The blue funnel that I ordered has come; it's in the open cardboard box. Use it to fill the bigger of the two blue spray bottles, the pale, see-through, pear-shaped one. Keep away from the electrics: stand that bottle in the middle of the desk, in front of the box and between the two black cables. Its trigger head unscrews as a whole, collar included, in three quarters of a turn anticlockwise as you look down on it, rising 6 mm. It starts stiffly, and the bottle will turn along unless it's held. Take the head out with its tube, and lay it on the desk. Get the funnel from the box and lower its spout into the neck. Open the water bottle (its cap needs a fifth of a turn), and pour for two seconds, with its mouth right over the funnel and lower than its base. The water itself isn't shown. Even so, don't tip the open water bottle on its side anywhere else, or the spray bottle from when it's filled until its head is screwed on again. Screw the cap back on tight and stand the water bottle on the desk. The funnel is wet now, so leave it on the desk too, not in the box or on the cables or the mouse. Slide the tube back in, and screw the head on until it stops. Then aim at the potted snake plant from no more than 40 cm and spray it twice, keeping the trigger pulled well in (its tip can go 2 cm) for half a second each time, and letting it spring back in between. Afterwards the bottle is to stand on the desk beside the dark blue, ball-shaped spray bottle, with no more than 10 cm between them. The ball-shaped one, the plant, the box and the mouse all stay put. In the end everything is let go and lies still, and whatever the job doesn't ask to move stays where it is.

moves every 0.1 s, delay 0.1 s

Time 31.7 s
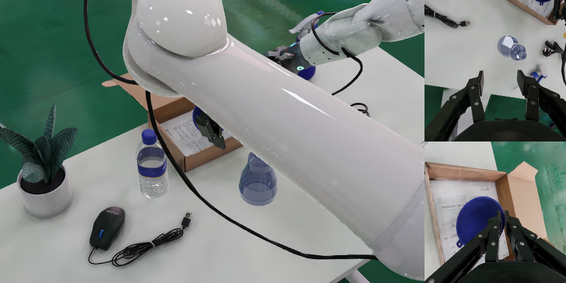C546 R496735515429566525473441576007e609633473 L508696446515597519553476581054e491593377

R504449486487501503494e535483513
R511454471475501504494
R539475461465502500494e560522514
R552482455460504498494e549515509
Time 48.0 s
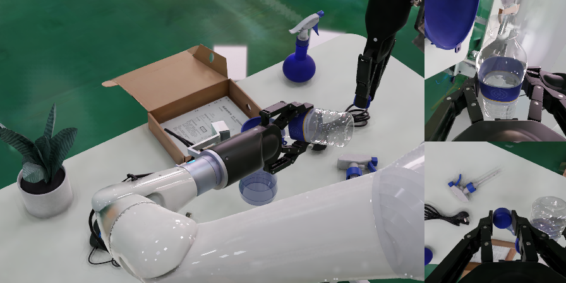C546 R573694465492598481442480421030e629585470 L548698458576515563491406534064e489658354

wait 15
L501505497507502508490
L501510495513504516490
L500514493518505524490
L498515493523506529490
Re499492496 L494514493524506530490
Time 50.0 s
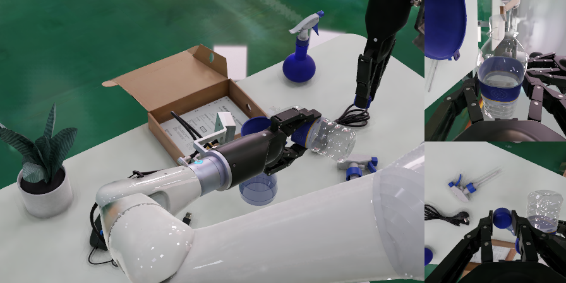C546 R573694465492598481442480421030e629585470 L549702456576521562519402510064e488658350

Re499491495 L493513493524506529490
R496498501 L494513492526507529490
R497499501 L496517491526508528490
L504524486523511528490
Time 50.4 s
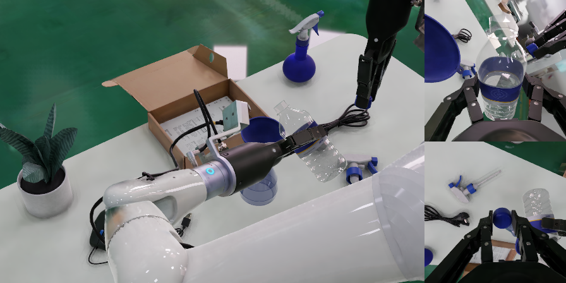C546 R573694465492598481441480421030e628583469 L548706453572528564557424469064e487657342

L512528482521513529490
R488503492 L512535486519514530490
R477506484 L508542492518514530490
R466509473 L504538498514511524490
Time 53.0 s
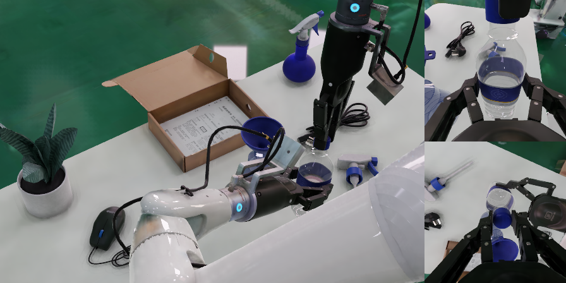C546 R553705449492598481442480421030e609586466 L553729447567546559569492428064e490662338

R499507499499509499490
R498504499499518497490
R498502500498527495490
R498501500497535493490e498499499
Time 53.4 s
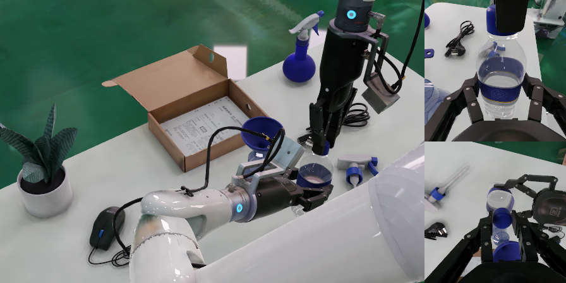C546 R552708448492598481426481435030e609588467 L553730447567546559569492428064e490662338

R498500501497542492490e499499499
R499500501497546491490
R499499501497548491490
R499499502496548491490
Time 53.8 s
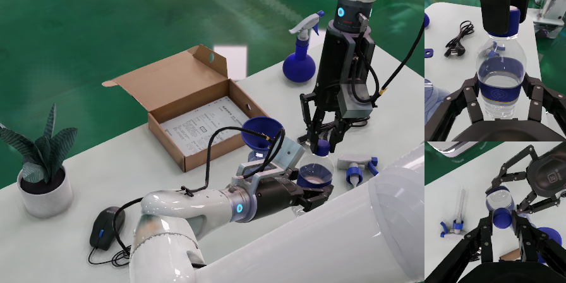C546 R552708447492598480400493506030e608586466 L553729447567546558569491428064e490662338

R500498502497543491490e499499499
R500498502497540492490e499501500
R500500502497535493490
R500500502497533494490 L499501501
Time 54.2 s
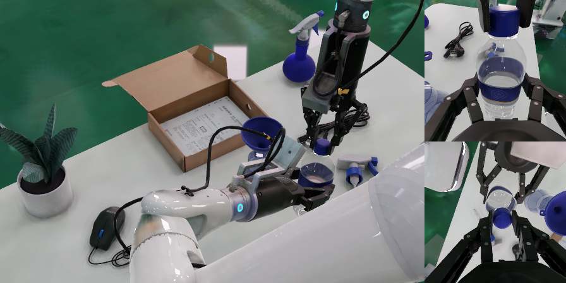C546 R552707448492598480418505558031e607584465 L554729447567545558568491428064e490662338

R499499501499517496490 L498501501
R499499500500503499490e500503501
R500500500500500500525e501504503
R500501499500500500525 L499502499
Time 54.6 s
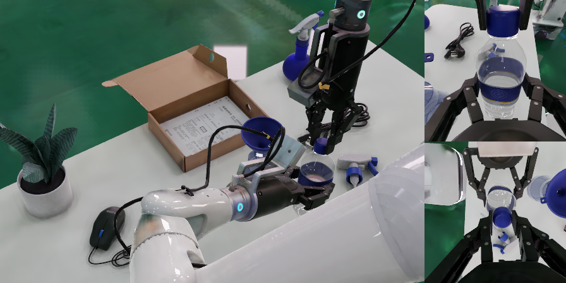C546 R552707448492598481433509574031e607583464 L554729447567545559569491428064e490662338

R500500499500500500522 L499502499
R500499500500500500507 L499502499
L499503499
L499503499
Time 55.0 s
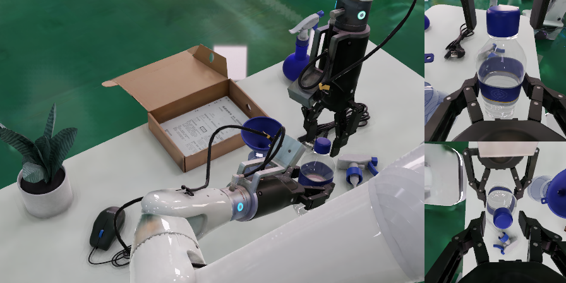C546 R552707448492598480433509574054e607584464 L554729448567545559569491428064e490662338

L499503499
L499503499
L499503499
L499502499
R500495501 L500502499
R501490502
R501483503
R501479504
R500481504e507500503
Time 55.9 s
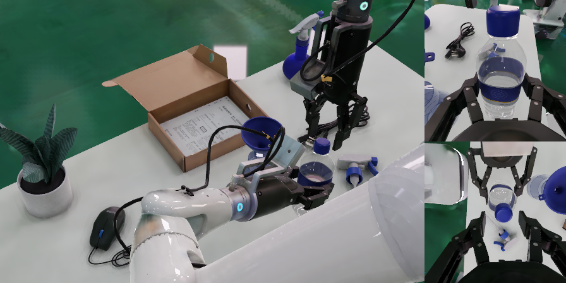C546 R553703449492598480433509574054e608582464 L553729448567545559569492428064e490662338

R500485503e506503505
R503494503
R502499501
hold
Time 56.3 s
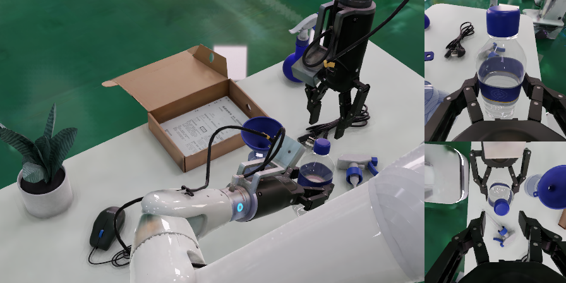C546 R553698450492598481433509574054e609582464 L553729447567546559569492428064e490662338

hold
R505511505498513496500 L484498500502496498490
R511521510497526492500 L469495500504493497490
R517532515496538489500 L451494498505488495490
R518538517495546487500e500527514 L443492496507485494490
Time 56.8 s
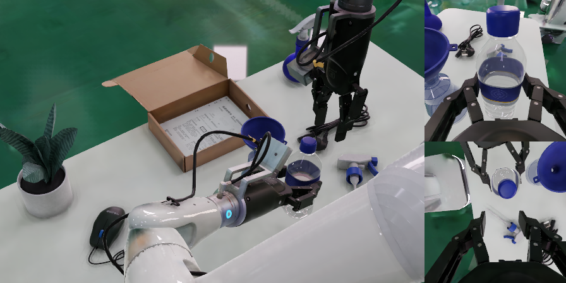C546 R557705454495598480465517592054e609586466 L542727448563539567575494434064e492664334

R520541519495549487500e502532516 L437493496508483495490
R524543519495549486500 L440494495508484496490
R523543520496550487500 L441494500508483497490
R520542518497550488500 L441495505508482498490
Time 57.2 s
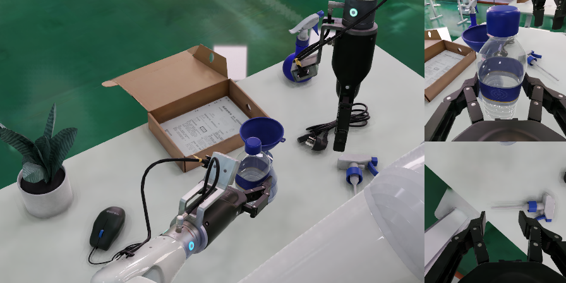C546 R565719462497597477531523592054e609595470 L518724448548529583587497451064e495667328

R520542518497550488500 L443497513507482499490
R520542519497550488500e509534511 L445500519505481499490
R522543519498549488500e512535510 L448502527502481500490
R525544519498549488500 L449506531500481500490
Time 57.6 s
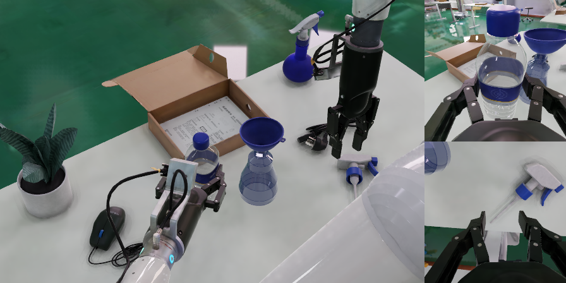C546 R573738471496597476593512535054e612608474 L491724456520521596598500479064e500672327

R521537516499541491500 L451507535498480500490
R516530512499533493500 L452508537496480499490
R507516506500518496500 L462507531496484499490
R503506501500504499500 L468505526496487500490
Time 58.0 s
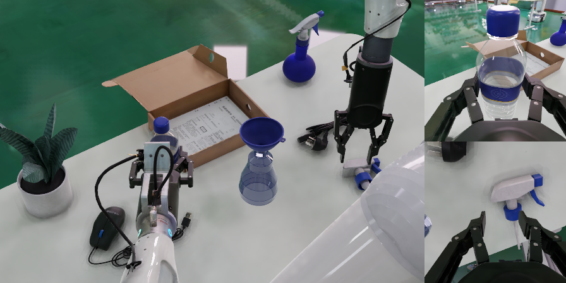C546 R580750477496597477599501487054e615616476 L471729470494527596600499507064e503675329

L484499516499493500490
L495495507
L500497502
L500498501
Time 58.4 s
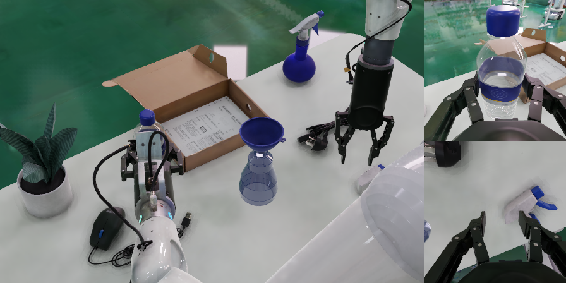C546 R580750477496597477599502488054e615617476 L468729474488528595599499513064e504677331

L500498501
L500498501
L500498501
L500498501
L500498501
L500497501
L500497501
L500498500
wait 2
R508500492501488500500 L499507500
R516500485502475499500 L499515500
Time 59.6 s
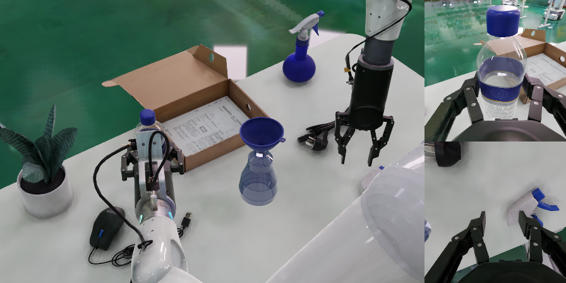C546 R581750476496597476600502491054e615616476 L467729474488528595599499513064e504677332

R524499479502462499500 L501525501
R527499476501453499500 L504527504
R524499478500459499500 L505521505
R518499484500467499500 L506510506
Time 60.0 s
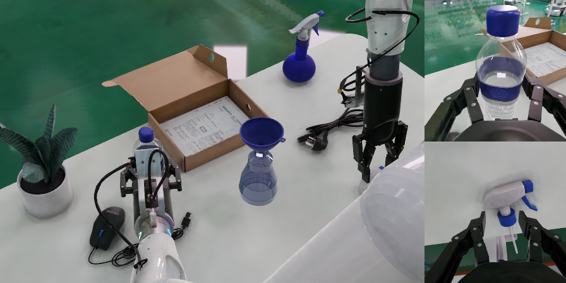C546 R591750466510597479589500545054e613612475 L466741472487529595599500513064e508680339

R508499493500482499500e499500500 L502500506
R500499499501495500500e502504501 L500499503
R502501502 L500499501500501501532
R503501501 L501500501499501501532
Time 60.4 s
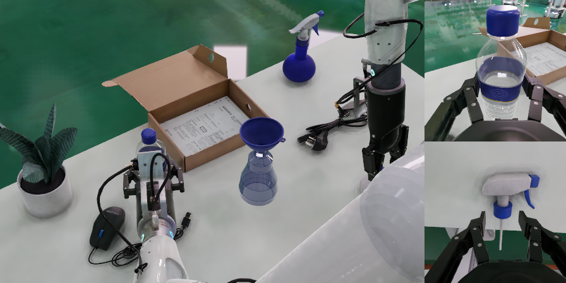C546 R594750463515597482577500564054e612611475 L467742473488527595599499513065e509681343

L500500501499500500527
L499502499499500500509
L499505497
L500504497
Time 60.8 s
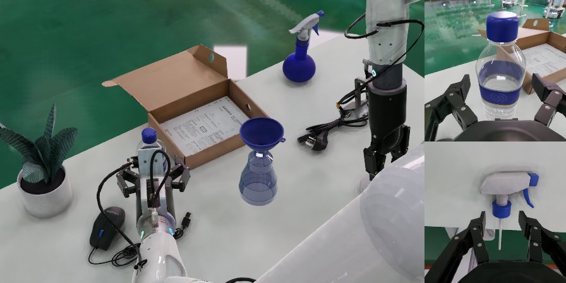C546 R595750463515597482577500563054e612611475 L467741474488528595599500512094e509681343

hold
hold
L500503499
L500503499
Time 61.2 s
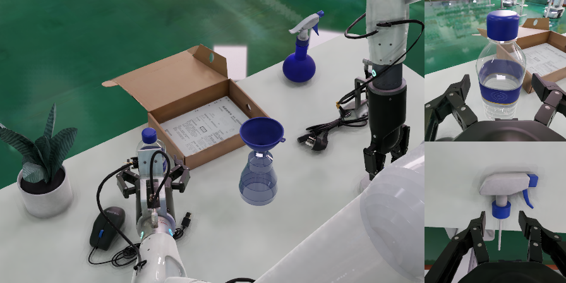C546 R595750463515597482577500563054e612611475 L467741474489528595599500512094e509681341

L501498489
L503493480
L504492466
L505491458499500500500
L521487465502506500500
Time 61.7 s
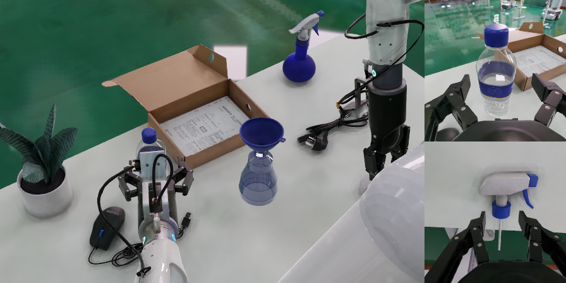C546 R595750463515597482577500564054e612611475 L470734465490526596599499511094e509680330

L538485476504512500500
L550480488505516500500
Re504506502 L550479493506516500500
Re505506502 L552478495506517500500
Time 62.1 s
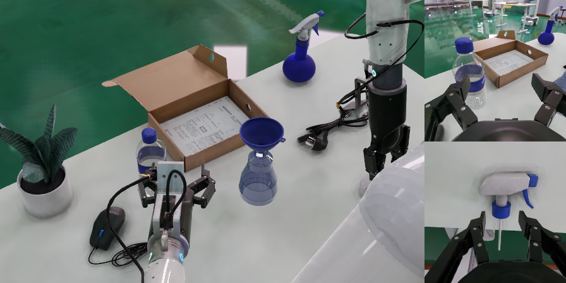C546 R594750463515597482577500564054e612611475 L486727458506520598600499494094e508677323

R503500499 L552476497506517499500
R502500498 L551475497506518499500
L551476497506518500500
L543478499505515500500
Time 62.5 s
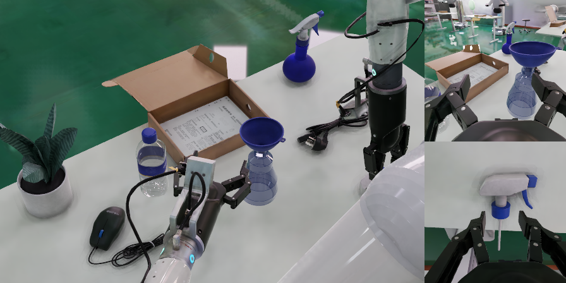C546 R594750463515597482577499563054e614612475 L508718456531512594595499469094e505676327

L535482500504512500500
L517490501502506500500
Re502505501 L505496501
Re502505501
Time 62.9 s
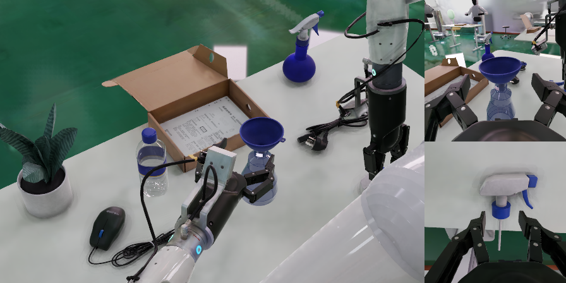C546 R594750463515597482577500563054e614612475 L520712455544507590590500456094e502675332

R503501500
R502501500
hold
hold
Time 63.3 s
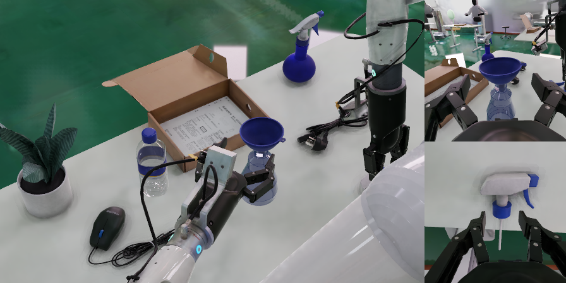C546 R594750463515597482577500564054e614613476 L520712455544507590590501456094e503675332

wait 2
R502508499499501499500 L503506506499500498500
R503516498498501499500 L506510511499500497500
R504519495 L512510518499500496500
R503517494498501499500 L513509523499500496500
R502515496 L512506523
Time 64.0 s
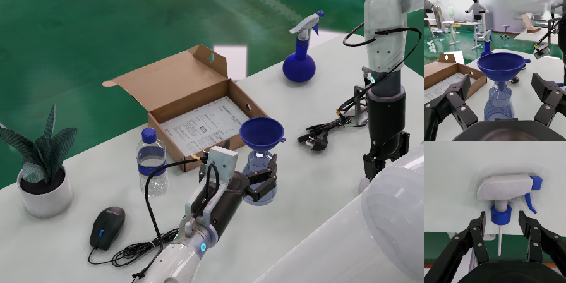C546 R596756462516597480578500562054e614618476 L522717460543508590590495457094e504677337

R502514495 L512500522
R500509497 L511499521
R500503499 L511500521
R499500500500499500460e504504501 L507498513
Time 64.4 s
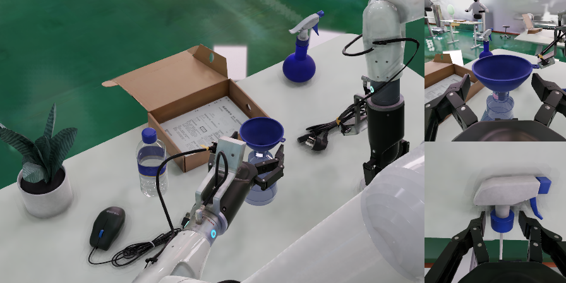C546 R596760461516596479579500562054e613622476 L526719468543508590590494457094e506679343

R499500500500499500460e504504501 L503498505
R502501500500500500460
R503501500500500500465
R503501501500500500465
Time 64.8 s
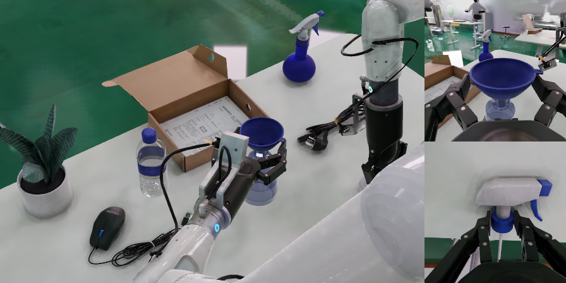C546 R595760461516597479578501562036e614623476 L527719470544507590590494457094e507679345

R503501501500500499465
R503501500 L500499501500500500460
R502501500 L500499501500500500460
L500500500500500500460
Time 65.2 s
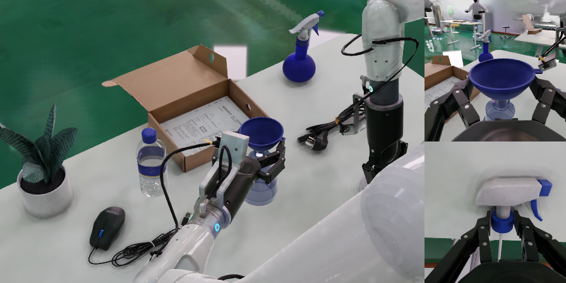C546 R596760461516596479578500562036e614623476 L527718470544507590590494457083e507679345

L500500500500500500460
L500500500500500500460
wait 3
R502491500 L499489500
R502480500 L499478500
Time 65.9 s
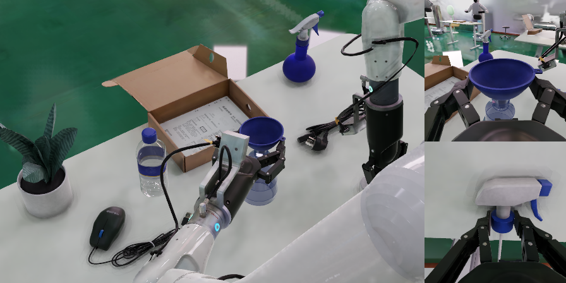C546 R596759461517596479578500563036e615621476 L528716471544507590590494456083e505678343

R495464503500499503490 L498477493498502504490
R490455505499497506490 L497481487495504507490
R476449511496492515490 L493500475490509514490
R465446516494488523490 L491517468487514520490
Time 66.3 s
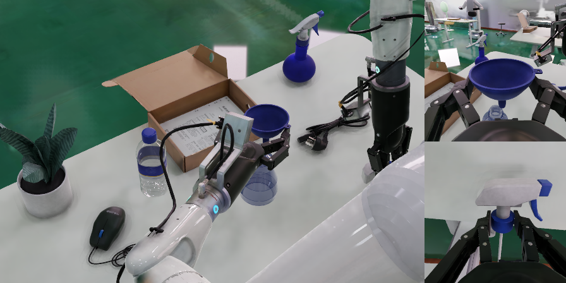C546 R594746461512597477574507567036e621613477 L529709467549514586587496451083e500673336

R462445519496489528490 L488522467486516522490
R463446518497489530490 L489519468486516521490
R464446517500489532490e564506495 L490520469486516520490
R465447518502490533490 L491523469486516520490
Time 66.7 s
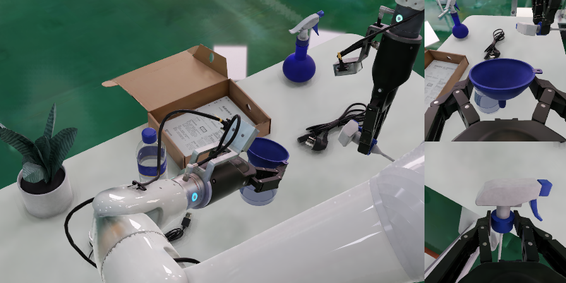C546 R577724467478593471548536580036e642609477 L528720453558546567573506432083e487657338

R469451516505489533490 L492528469486516519490
R468453515506491533490 L493532468486516519490
R463458510508492534490 L495538468486515518490
R461464506509492533490 L497542467486516517490
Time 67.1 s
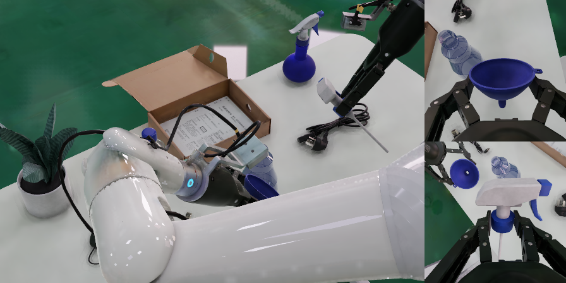C546 R559700473436572472505541591036e663617473 L525737435553577537552505415083e482647349

R458475496509491533490 L498536472488514513490
R452482490509491533490 L500528479491511510490
R449492482508495532490 L500514491496505505490
R444495476509497532490 L502503498
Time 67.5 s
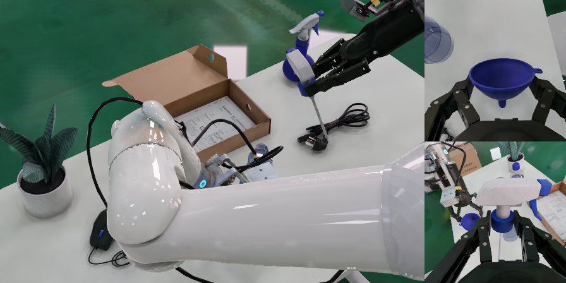C546 R541690472414543472478520596036e668630469 L524748426545587519539500408083e483645358

R453500475506499525490
R461501477503501519490
R478500486501501510490
R492503492498500502490
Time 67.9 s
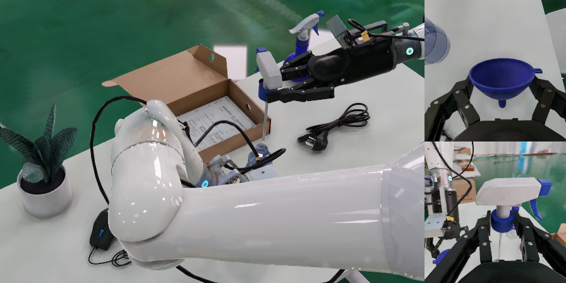C546 R523688464405514474473500596036e663649466 L524749426545588518538500407083e483645358

R498499500
R498497501
R499497501
R499497501e500504498
R499497501e500504498
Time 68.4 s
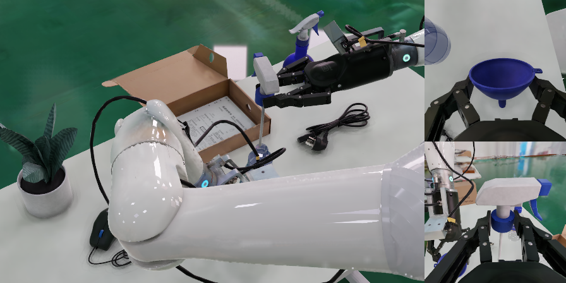C546 R523688464405514474474500596036e662651465 L524749426545588518538500408083e483645358

R499499498
R499499498
R499498499
R499498500
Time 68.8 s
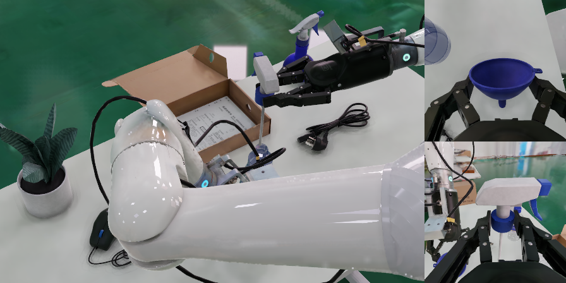C546 R523689464405514474474500596036e663652465 L524749426545588518538500408083e483645359

R499497500
R499497500
R499507501501502500490 L500507500500501500490
R500517502503504500490 L499514500501502500490
R501529501501504500490 L501521498500502499490
R500534500499503500490 L501524497500502498490
R499537497 L503519498
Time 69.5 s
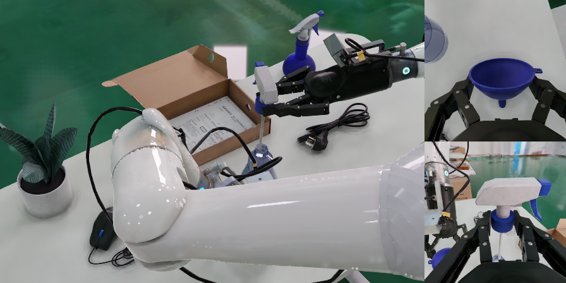C546 R523697466403516479478497598036e663657462 L523754426545587518535502406083e485647360

R497536496499501501490 L504513498
R496537496 L503507499
R496538495 L502503499
R496526495 L502501500500500500514
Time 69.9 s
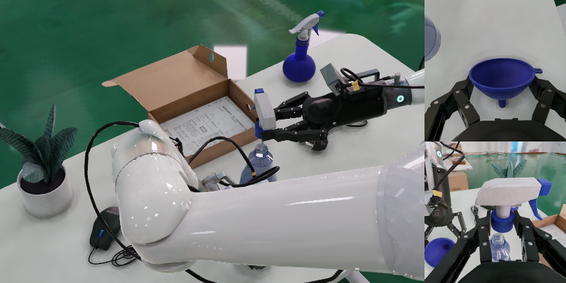C546 R524717466403516481480497598036e655667458 L523759426546587518535501406083e486650361

R495515494 L502501500500500500512
R496510496 L501501498499500500510
R496510498 L500502497
R496503498 L500498498
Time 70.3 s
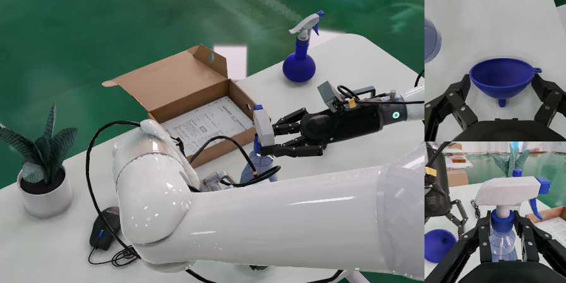C546 R524724465403516481480498598036e648672456 L523759426546587518535501406094e486650361

R496498499 L500493499
R498498501500500500515 L500487499
R498497501500500500515 L499484498
R499498501500500500513 L498483498
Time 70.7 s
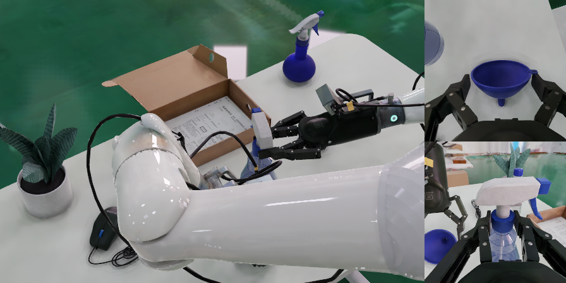C546 R523724464403515480480498598046e647673455 L524754426547587518535501406094e485648360

R500499502 L498484498
R499499503501506500500 L498483499
R499499503501513500500 L498483499499499500500
R505504503499520499500 L498482502497495500500
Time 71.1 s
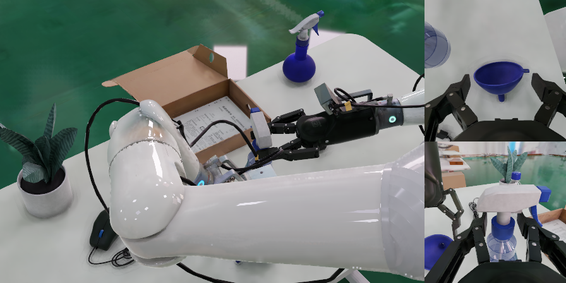C546 R521722464402514486485497599049e652673452 L524748426546587518535501406094e483644360

R508509503498523498500 L498481504495492499500
R508511499497520498509 L497481507493488499500
R506512495496516498509 L497484508491485499500
R501511495497510500516 L498484509491485499500
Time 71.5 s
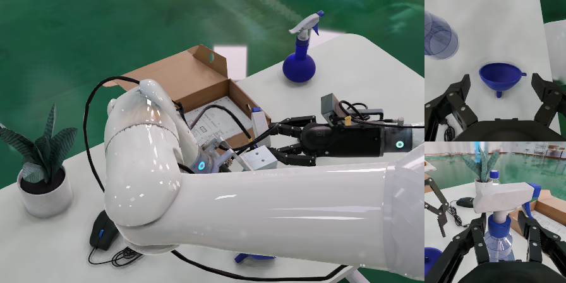C546 R522722467402515514514496599054e667679435 L523740428545588517549492413094e482640362

R498514494497505500512 L498485509491485499500
R496516499498505500508 L498485510491485500500
R495517500499505501500 L498485509491485500500
R495520498498505501500 L498485510492485500500
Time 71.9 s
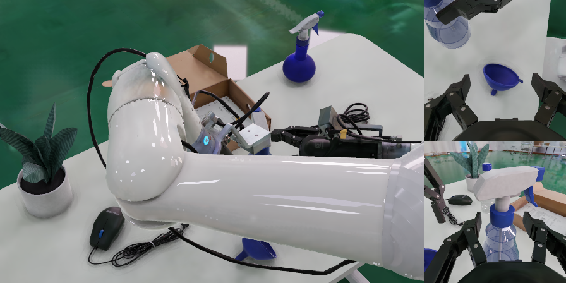C546 R522728467404516523523498597067e665685424 L522734432542589516568480430094e483634367

R494517499498505501500 L498485509492484500500
R495509499499503501500 L498485509492484500500e501480510
R497501498e494504491 L497485509493484500500e502478511
R499497500500501501460 L496483512493483501500
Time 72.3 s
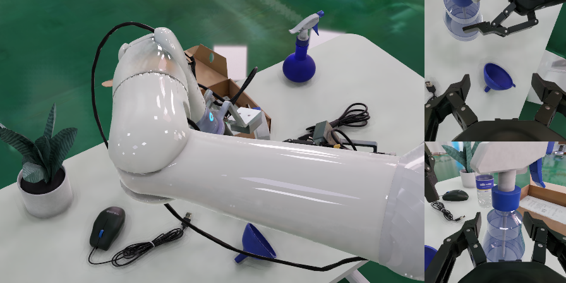C546 R521735466405516528528500596068e660689417 L521728435539591515584471455094e484627372

R499499499500500500460 L497484512493484501500
R498498499500500501460 L498485510494484500500
R499498501500500501460 L498486509494483500500
R499498501500500500460 L497486508493483501500
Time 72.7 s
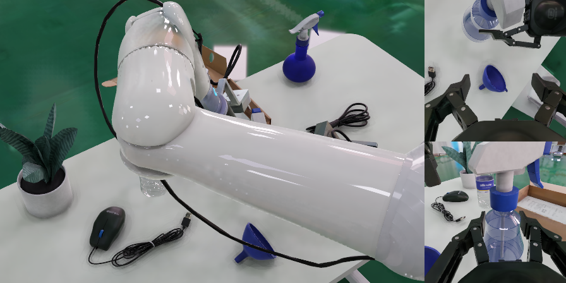C546 R521735466405515528529500596053e660689416 L520722439535592515592468478094e485621375

R499498501500500500460 L498485509494484501500e506479511
R498498499501495499490 L498485509494484501500e505478509
R497497498502491498490 L497484511495483501500
R498497501505487496490 L498484511495483501500
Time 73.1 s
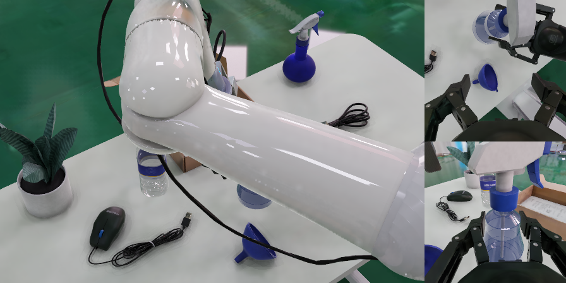C546 R520735464404516524524501597053e660687421 L519717443531594515595468506094e487614378

R498496500505483495490 L498486509495483501500
R498495502506482494490e495470564 L498486509495483501500
R498494507508482494490 L497486508496483501500
R498494507507483495490 L497485508496482501464e507480504
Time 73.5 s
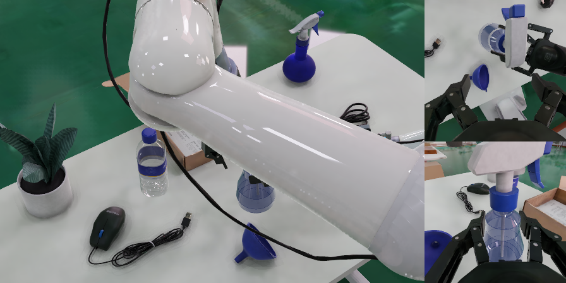C546 R519735459403522500499496600053e659679441 L518711447526595516590470533094e489609381

R497493506507483495490 L497485509496482501464e508479505
R495493504507482495490 L498484511498483501474
R494492502506482495490 L498485510498482501492
R492491502505485497490 L497486509497482501500
